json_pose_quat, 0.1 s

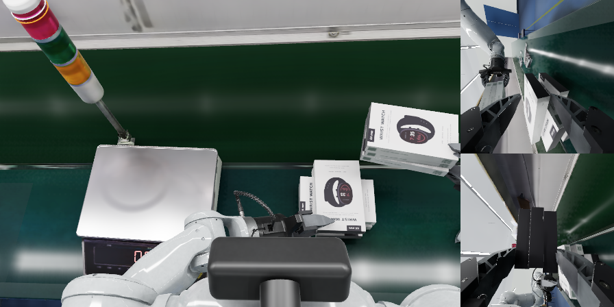R 332 -338 199, 56 83 0, 0 0 -100, 65. L 227 -107 91, 23 -90 -37, -9 36 -93, 54. Camera -3 9 907, 44 9 -89, 4 -100 -8
{"right": {"position": [0.332, -0.338, 0.199], "rotation": [0.678, -0.674, 0.207, -0.208], "gripper": 0.065}, "left": {"position": [0.227, -0.107, 0.091], "rotation": [0.070, -0.102, 0.823, -0.555], "gripper": 0.054}}

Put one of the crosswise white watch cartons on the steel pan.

{"right": {"gripper": 0.025}, "left": {"position": [0.231, -0.118, 0.087], "gripper": 0.052}}
